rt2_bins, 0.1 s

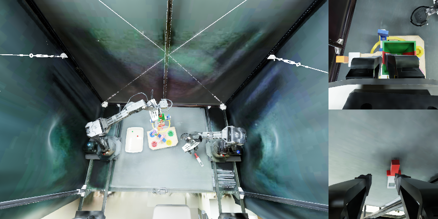R -31 -246 53, -38 -24 -89, 50 -86 2, 31. L 197 34 318, 12 -47 -87, -98 -20 -2, 3. Camera -218 19 1240, 44 -2 -90, 1 -100 2

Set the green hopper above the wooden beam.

0 128 128 128 128 128 128 121 128 128 127 128 128 128 255
